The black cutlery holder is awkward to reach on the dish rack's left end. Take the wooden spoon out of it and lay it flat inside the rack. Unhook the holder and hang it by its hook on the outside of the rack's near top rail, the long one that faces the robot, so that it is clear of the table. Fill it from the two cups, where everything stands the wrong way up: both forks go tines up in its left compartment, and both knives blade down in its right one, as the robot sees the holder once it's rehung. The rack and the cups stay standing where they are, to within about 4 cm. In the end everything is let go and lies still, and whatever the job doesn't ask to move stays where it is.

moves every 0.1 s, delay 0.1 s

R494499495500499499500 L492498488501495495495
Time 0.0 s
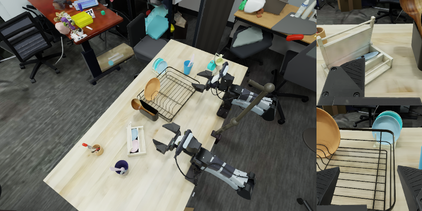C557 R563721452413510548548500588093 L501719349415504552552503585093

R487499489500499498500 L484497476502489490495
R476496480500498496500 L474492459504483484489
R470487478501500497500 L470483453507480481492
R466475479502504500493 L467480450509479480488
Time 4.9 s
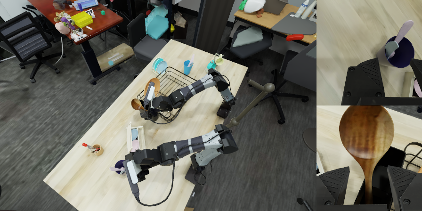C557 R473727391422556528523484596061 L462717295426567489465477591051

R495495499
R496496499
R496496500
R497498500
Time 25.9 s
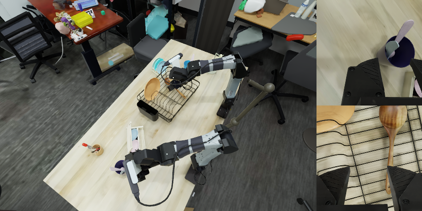C557 R525725436468584543574494567060 L462717295426567489465477591051

R466477440514498515500
R460484441516498516507
R458490440516497517505
R455494438516497520507
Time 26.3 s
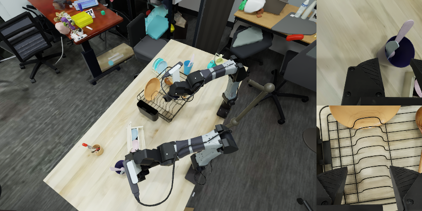C557 R515717413451573548567497574068 L462717295426567489465477591051

R453494436516496522500
R449497444515497522506
R448501452514497521500
R452510480511500515500
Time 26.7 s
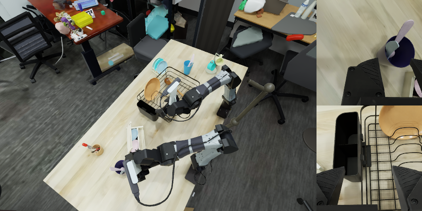C557 R501717391435556551561499580076 L462717295426567489465477591051

R458517503508501510500
R472512509505502507500
R482506509504502505500
R492507505504502502500
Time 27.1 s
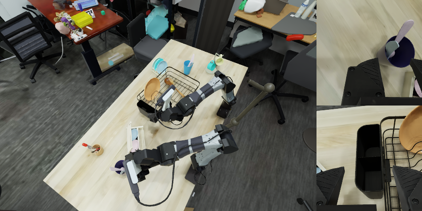C557 R490719388429547552560502580077 L462717295426567489465477591051

R497512501504501500500
R499514500504501499500
R500514500504501499500
R501515500504501498500
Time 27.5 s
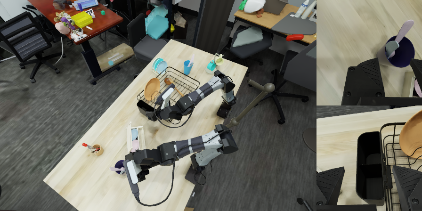C557 R488718390428544553560503580077 L462717295426567489465477591051

R501513500503501498500
R501507499
R501501498
R501498498
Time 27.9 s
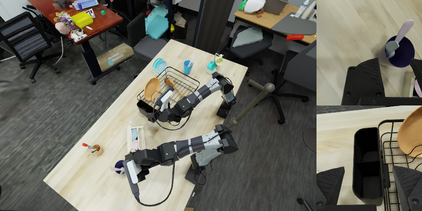C557 R489722390429544555561499579077 L462717295426567489465477591051

R501498498
hold
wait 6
R493513505
R486527509
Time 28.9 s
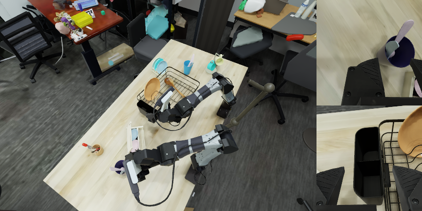C557 R489722389429544555561499579077 L462717295426567489465477591051

R485532510
R485534510
R489523507
R491511503
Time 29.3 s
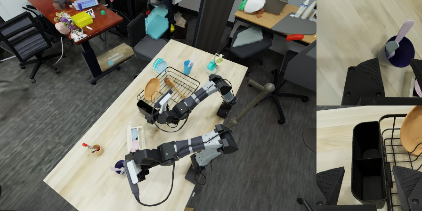C557 R486729392430543556562498579077 L462717295426567489465477591051

R493505500
R494505500
R495506500499498498500
R496507501499498498500
